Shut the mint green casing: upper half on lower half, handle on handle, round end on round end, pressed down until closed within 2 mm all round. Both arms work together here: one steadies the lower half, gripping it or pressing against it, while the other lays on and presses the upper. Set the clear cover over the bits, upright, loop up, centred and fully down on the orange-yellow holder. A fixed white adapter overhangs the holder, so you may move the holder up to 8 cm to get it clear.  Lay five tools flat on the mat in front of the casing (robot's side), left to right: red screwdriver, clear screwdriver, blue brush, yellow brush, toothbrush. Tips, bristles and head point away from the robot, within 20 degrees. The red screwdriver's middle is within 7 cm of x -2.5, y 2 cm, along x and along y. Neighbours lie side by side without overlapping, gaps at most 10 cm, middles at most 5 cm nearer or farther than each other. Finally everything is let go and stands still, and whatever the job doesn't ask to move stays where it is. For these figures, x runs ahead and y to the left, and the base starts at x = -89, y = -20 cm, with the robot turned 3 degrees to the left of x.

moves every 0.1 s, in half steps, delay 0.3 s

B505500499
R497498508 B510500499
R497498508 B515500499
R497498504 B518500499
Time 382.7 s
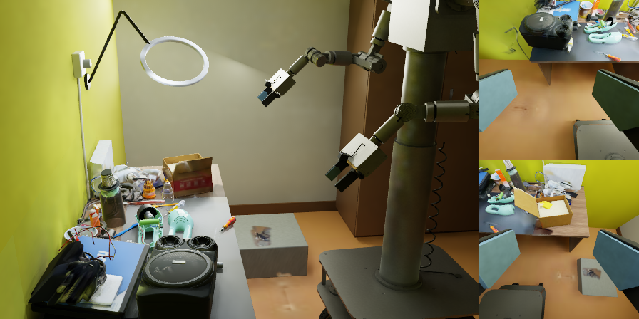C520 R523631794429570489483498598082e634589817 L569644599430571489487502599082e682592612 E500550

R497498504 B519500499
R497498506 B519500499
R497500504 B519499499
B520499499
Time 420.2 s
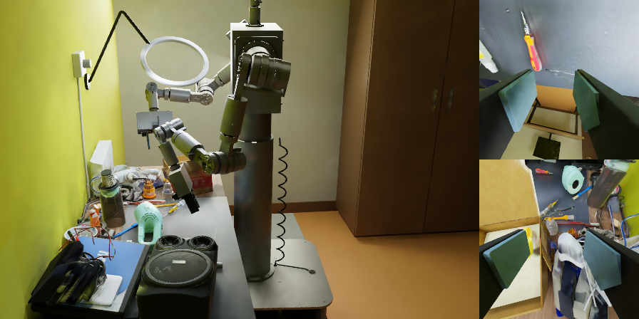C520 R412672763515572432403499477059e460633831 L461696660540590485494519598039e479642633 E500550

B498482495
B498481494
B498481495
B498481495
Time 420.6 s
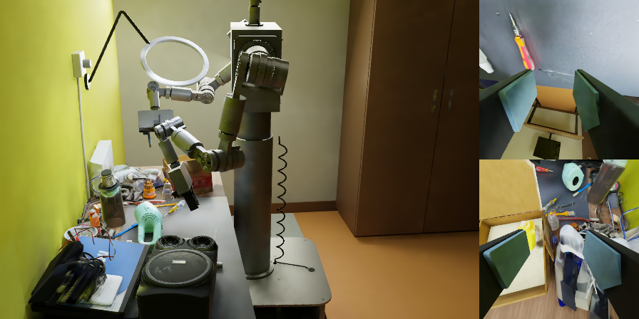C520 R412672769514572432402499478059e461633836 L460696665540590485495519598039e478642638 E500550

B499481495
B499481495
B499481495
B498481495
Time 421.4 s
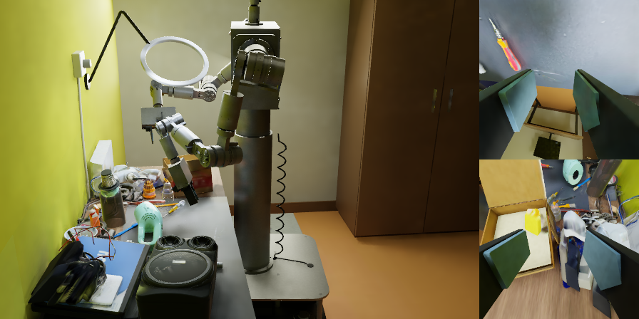C520 R413672781513572432402499480059e463633846 L458696676540590484497519598039e476642647 E500550

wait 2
L496502510500490506500
L490504520502482510500
L482508532504470516500
L476508544504458524500
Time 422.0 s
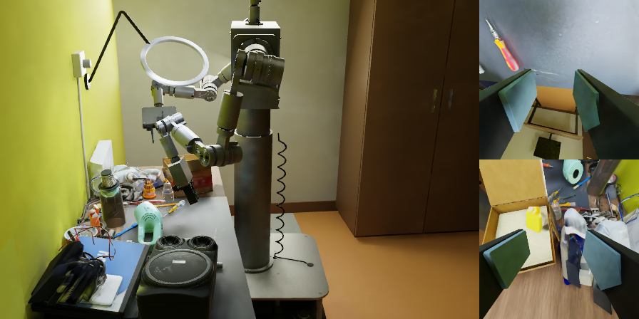C520 R413672782513572432402499481059e463633848 L458696678539591485495518598039e477642649 E500550

L476508550506452526500
L474510552508450526500
L474510552506450526500
L474510554506450526500
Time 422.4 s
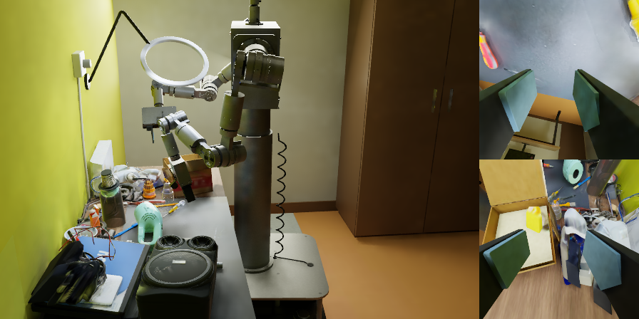C520 R413672782513572432402499481059e463633848 L452697687525597498463511592039e482644653 E500550

L474514554506450528500
L474516552506450528500
L478522546506454524500e542510512
L480528538506458522500e536508508
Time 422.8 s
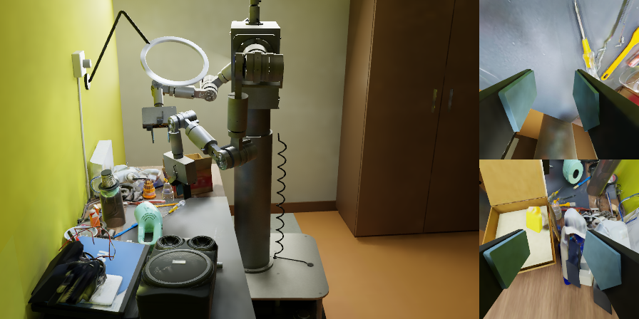C520 R413672782513572432402499481059e463633848 L445699698501600508429495570039e492647658 E500550

L486526524504470516500
L496522516502480510500
L498512508500490504500
L502504502e498502494
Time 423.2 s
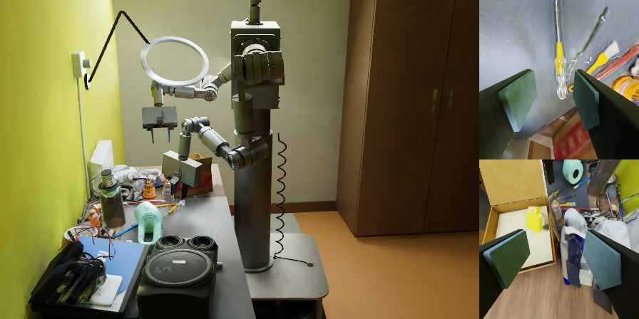C520 R413672782513572432402499481059e463633848 L440704706481598509413478545039e500649661 E500550

Le496502492
hold
hold
hold
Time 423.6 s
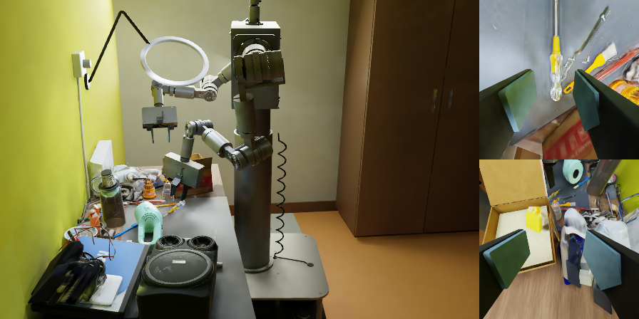C520 R413672782513572432402499481059e463633848 L439705707478597509412476540039e502649663 E500550

L498516502
L496532504500502500500
L496536502
L494538502
L494532502
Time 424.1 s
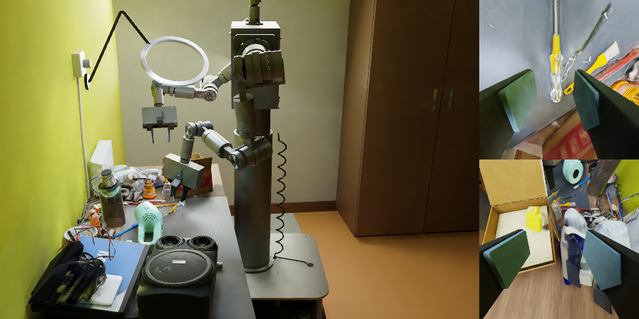C520 R413672782513572432402499481059e463633848 L439708708478597509412476541039e502649662 E500550

L494524500e486500486
L496518502e486500484
L496516500
L498510500500502500470
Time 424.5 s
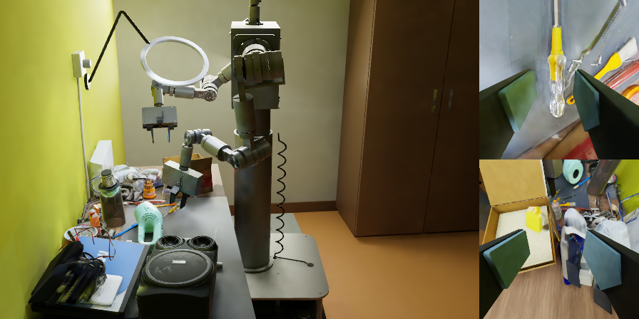C520 R413672782513572432402499481059e463633848 L437715708478597509412476541039e501649661 E500550

L500502500500502500470
L500500500500500500485
L500502500500500500492
L500502500500500500492
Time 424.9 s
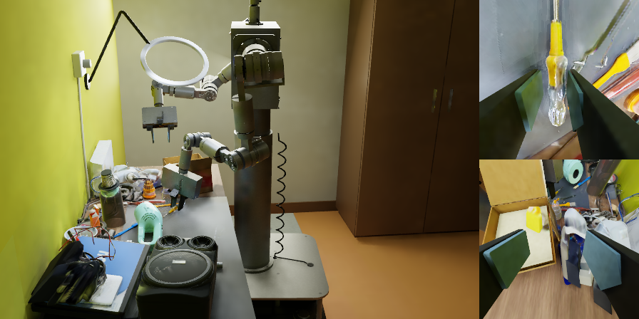C520 R413672782513572432402499481059e463633848 L437717708478597509412476542018e499649660 E500550

L500500500500500500492
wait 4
L502482498
L506462498
L510458492502504502490
L516458486502508500490
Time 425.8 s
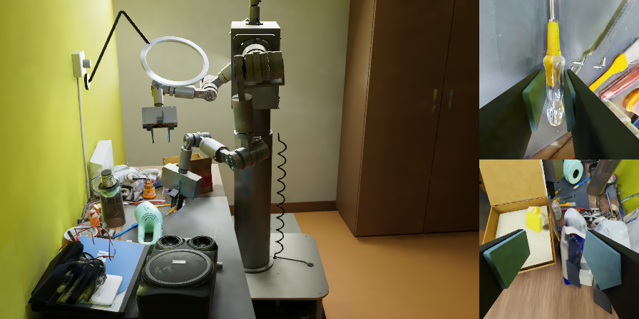C520 R413672782513572432402499481059e463633848 L437715708478597509412476541018e499649659 E500550

L534468464500522500490
L544476446500536500490
L556486420498542500490
L560490404500546500490e555496400
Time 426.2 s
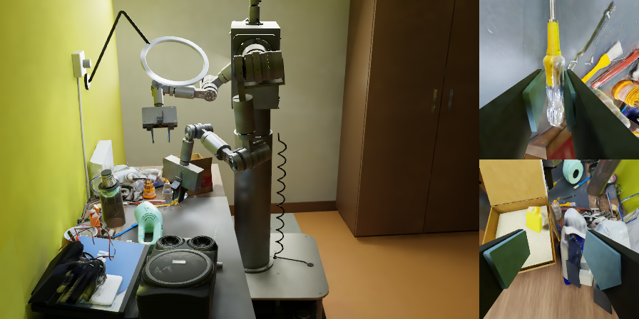C520 R413672782512572432402499481059e463633848 L441706704478597512417475549018e502650653 E500550

L556496396500548498490e552484394
L548500392500546500490
L541504386498548502490
L539506382496550500490
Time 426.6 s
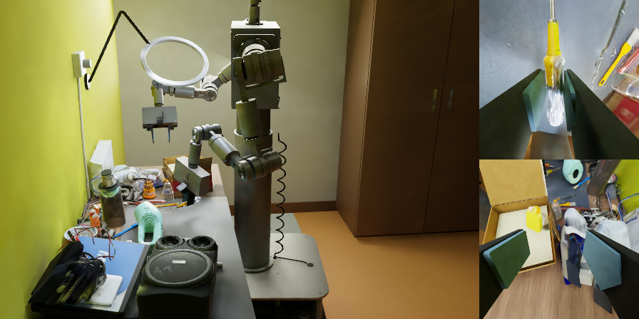C520 R413672782512572432402499481059e464633848 L454703686485597518439476576018e505644628 E500550

L543514362492554498490e435348340
L529516388494548500490
L520524434498532500490
L508530460498518500490e520494490
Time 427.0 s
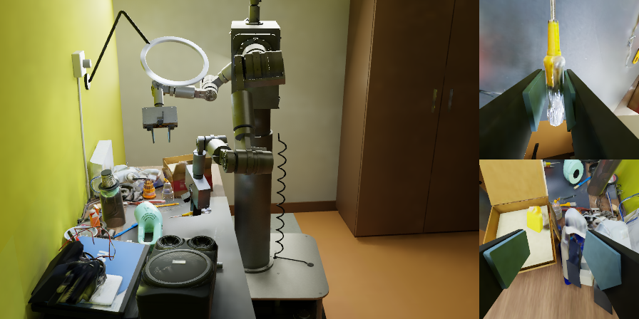C520 R413673782513572432402499481059e464633848 L461705663492597523473476593018e496624595 E500550

L504536482498508500490e532524510
L502542498
L502530502
L500518500
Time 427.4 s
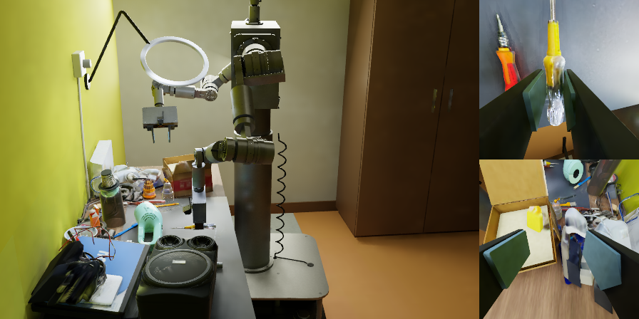C520 R413673782513572432402499481059e464633848 L464711653496597523489477597018e497616587 E500550

L500510500500500500521e524520512
L500502500500500500521e524516510
L502498504502500498511
hold
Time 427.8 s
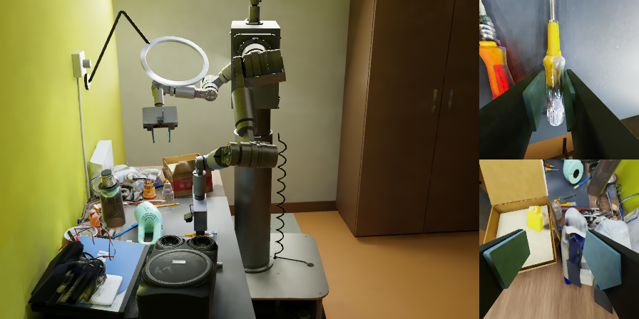C520 R413673782513572432402499481059e464633848 L464716653496597522490477597027e500619589 E500550

hold
hold
hold
hold
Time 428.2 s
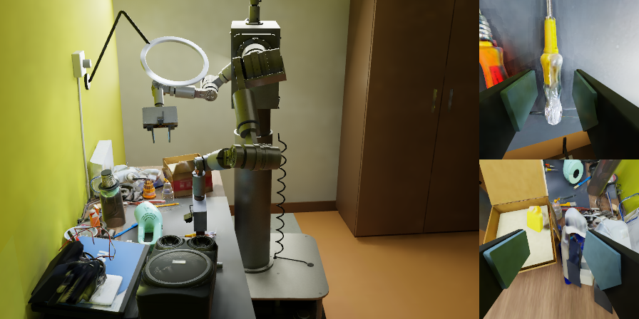C520 R413673782513572432402499481059e464633848 L464716654497597523489477597037e501621590 E500550

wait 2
L500480500
L500462500
L496458504e510496496
L492456508e510504502
L474462528500498502486
L458470542500498502486
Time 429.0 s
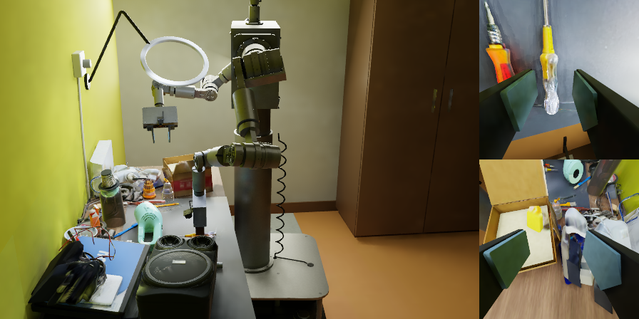C520 R413673782513572432402499481059e464633848 L464710653497597523490477597037e501620590 E500550

L438474560502498500494
L424478572500496500500
L418482580e448558594
L418488582e452554602
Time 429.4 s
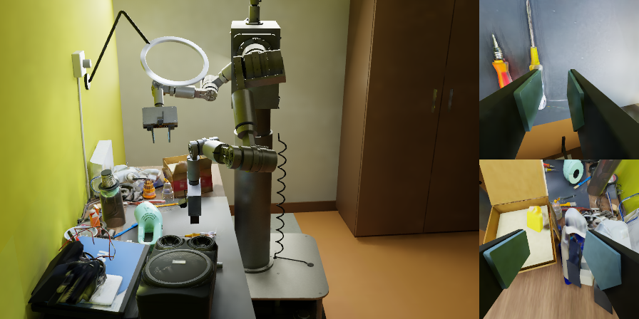C520 R413673782513572432402499480059e464633848 L456704662497597522488477597025e496626597 E500550

L418490584502496502500
L418492582
L420494582500498500500
L420494580e447508606
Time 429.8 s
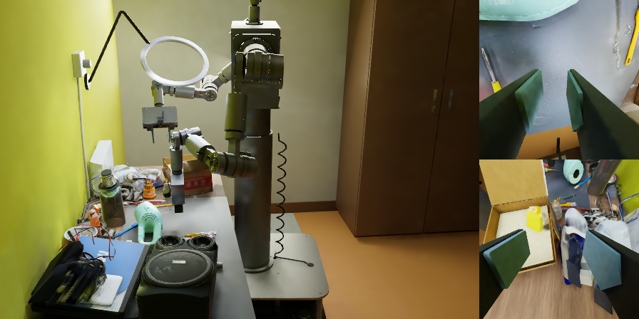C520 R413673782513572432402499480059e464633848 L439702678495598522486478597024e483635616 E500550

L418494580502498502500e453504608
L422496584502496500500
L422500582
L422502580500496502500
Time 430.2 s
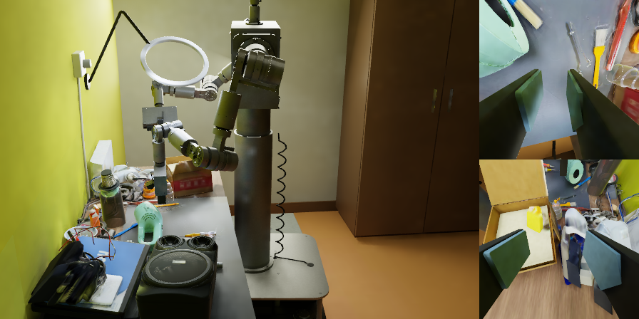C520 R413673782513572432402499480059e464633848 L422702695496598522484478596024e470635636 E500550

L432508570e454458594
L442514564
L460514548500498498500
L474512530
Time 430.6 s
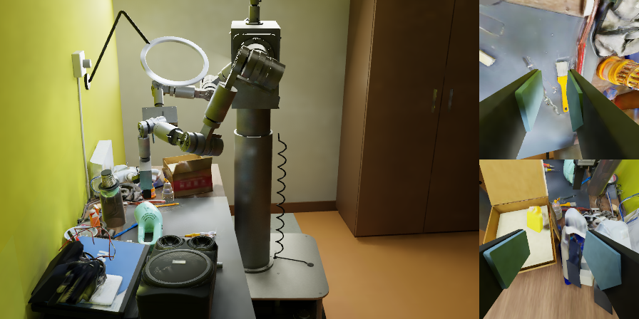C520 R413673782513572432402499480059e464633848 L406704711495598521481478596024e459629655 E500550

L486504516
hold
hold
hold
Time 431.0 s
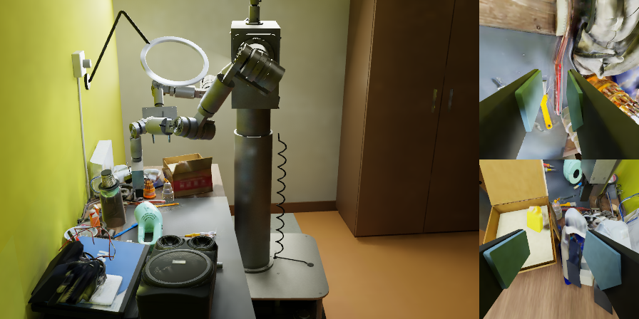C520 R413673782513572432402499481059e464633848 L399707718495598521481479596024e453622667 E500550

hold
L502512504
L502528508
L502534508500502500500
L502534508
L502528506
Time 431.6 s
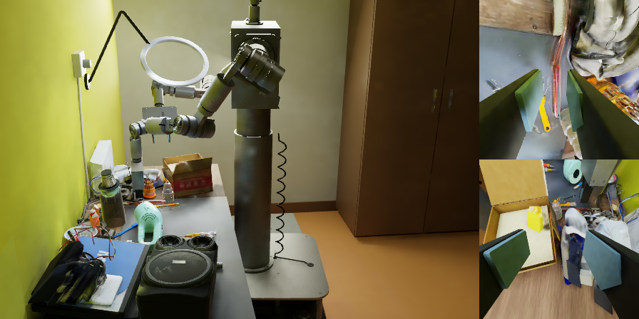C520 R413673782513572432402499481059e464633848 L399710719495598521481479596024e452620670 E500550

L500520506
L500516504
L500510504
L498510502500500500481e492490512
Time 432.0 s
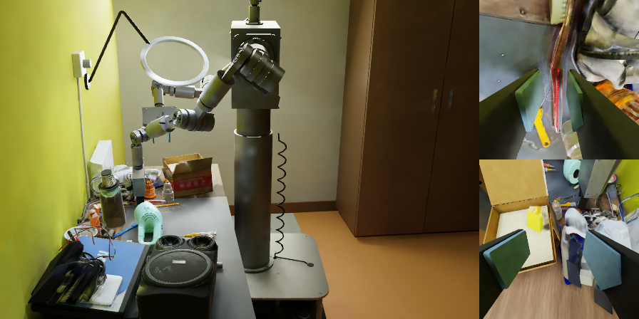C520 R413673782513572432402499480059e464633848 L399717720495598521482478596024e451616677 E500550

L498502500498500500481
L498502498498502502494
L500502500500500500494
L500502500502500500494e498494506
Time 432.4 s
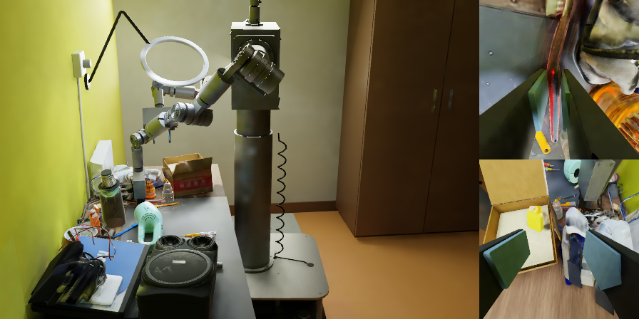C520 R414673782513572432402499480059e464634848 L399718721495598521482478596013e450613680 E500550

hold
hold
hold
hold
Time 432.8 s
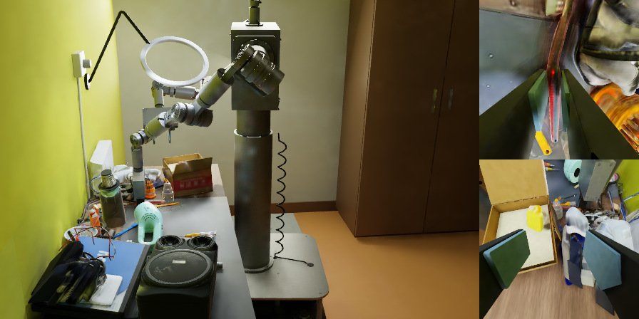C520 R414673782513572432402499480059e464634848 L399718721495598521482478596013e450613680 E500550

hold
L500482498
L500464496
L506460490
L510460484
